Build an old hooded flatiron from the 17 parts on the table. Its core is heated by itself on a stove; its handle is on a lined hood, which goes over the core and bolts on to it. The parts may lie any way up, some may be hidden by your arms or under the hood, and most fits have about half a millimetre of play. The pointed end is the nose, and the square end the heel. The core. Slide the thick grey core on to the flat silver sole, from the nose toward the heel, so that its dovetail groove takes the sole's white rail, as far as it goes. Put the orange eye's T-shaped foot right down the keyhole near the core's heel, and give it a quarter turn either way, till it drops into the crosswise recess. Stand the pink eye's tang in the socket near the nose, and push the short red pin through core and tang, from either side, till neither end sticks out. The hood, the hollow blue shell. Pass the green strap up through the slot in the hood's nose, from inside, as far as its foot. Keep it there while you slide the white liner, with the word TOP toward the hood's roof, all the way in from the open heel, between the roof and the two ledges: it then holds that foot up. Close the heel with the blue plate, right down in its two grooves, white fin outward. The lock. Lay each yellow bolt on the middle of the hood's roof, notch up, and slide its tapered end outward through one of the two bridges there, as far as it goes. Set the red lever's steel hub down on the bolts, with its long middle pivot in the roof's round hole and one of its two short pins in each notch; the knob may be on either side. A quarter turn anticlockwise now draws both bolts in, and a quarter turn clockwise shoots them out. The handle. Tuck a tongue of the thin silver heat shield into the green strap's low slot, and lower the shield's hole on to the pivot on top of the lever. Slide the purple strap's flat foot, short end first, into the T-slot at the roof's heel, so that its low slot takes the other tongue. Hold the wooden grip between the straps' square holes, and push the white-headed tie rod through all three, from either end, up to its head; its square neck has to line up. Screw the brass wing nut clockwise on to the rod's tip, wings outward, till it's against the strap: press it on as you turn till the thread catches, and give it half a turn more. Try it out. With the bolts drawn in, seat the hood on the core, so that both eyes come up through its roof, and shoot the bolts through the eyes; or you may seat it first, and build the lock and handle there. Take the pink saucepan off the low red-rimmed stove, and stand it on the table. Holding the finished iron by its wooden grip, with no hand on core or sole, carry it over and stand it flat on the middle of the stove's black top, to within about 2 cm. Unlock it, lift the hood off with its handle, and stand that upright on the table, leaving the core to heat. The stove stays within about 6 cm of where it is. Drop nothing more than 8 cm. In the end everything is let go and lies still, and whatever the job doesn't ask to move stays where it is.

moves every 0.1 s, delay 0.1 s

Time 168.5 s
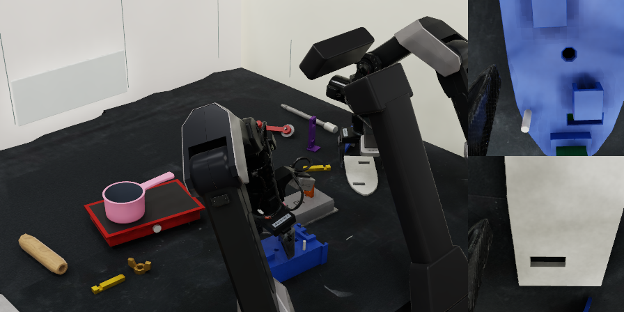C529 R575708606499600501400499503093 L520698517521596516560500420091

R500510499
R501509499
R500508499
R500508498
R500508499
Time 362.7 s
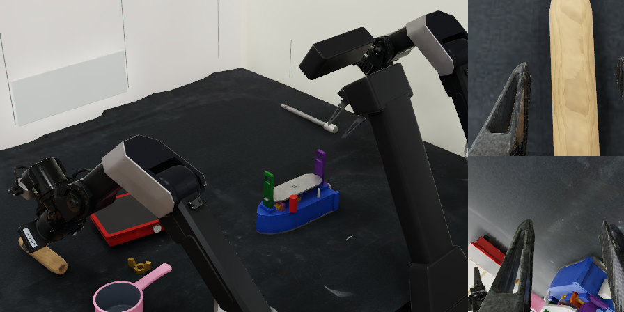C529 R561693625443582494574548454043 L407703521448571547567500574054

R503503516493518496500 L499499502
R503503516493518496500 L500498501
R503503516493518497500 L500498501
R503503516493518497500
R504504516493518497500
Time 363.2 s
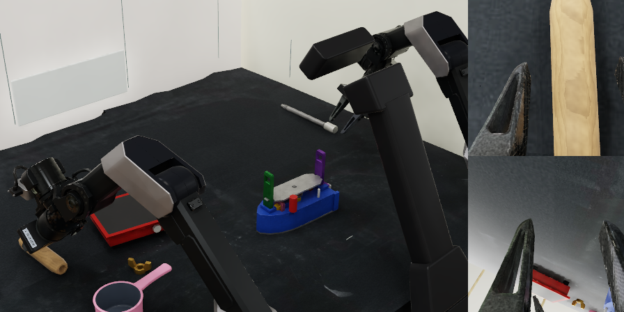C529 R563694631446584500559537428043 L407702521448571547567500574054

R503503516494519498500
R503503516494519498500
R503503516494518498500
R503503517494518498500
R504504516494519498500
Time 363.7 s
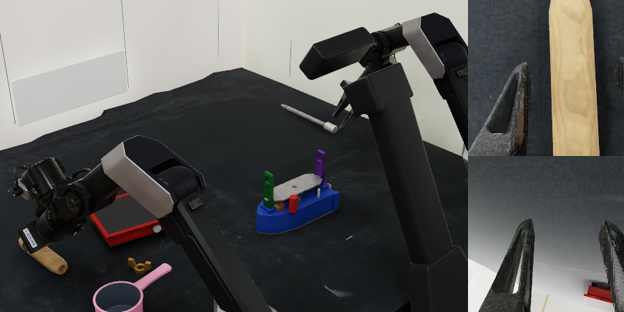C529 R564694638450586507532526409043 L407702521448571547567500574054

R504504516494519498500
R503503516495518499500
R503503516495518499500
R504503516495519500500
R504503516495519500500
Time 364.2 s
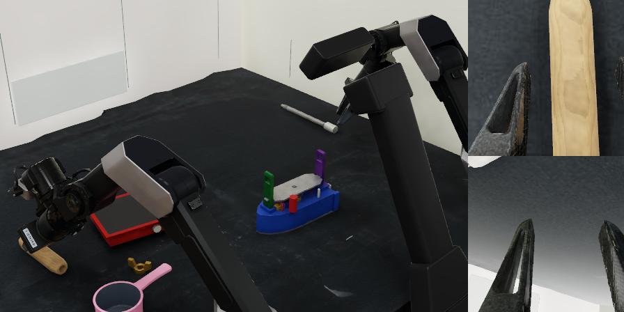C529 R566695645455588514496513401043 L407702521448571547567500574054

R504503516495519500500
R503503516495519500500
R503504516495519500500
R503505516495519500500
R504505516496519501500
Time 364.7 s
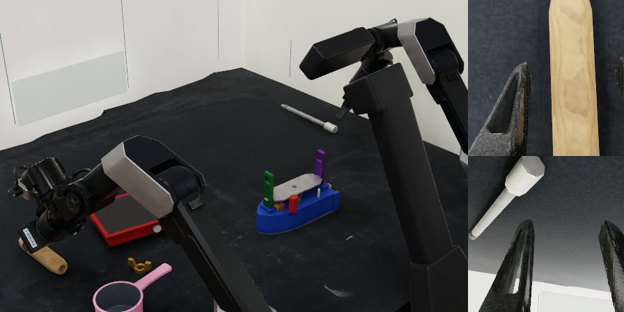C529 R567696652460589520462504408043 L407702521448571547567500574054

R503506515496519501500
R500509512498512500500
R497512509499505500500
R496513506
R496511506500502500500
